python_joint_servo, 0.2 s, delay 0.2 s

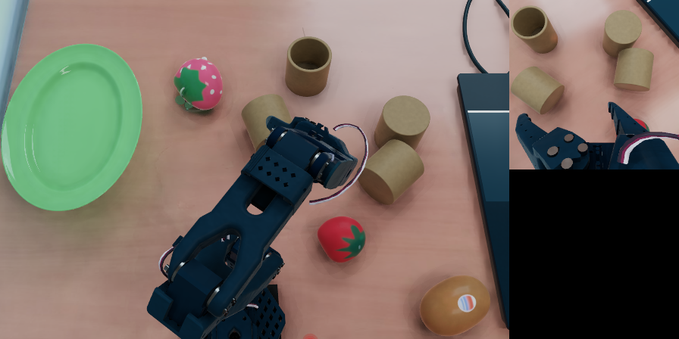R joints 39 -51 49 60 93, 143 -106 99, 42 -33 -85, -63 -78 0, 78. Camera -151 -12 650, 45 -3 -89, -5 -100 0
arm.servo_j([0.682, -0.898, 0.847, 1.053, 1.625])
arm.gripper.move(0.078)

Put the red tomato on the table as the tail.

arm.servo_j([1.178, -1.605, 1.286, 1.288, 1.623])
arm.gripper.move(0.072)
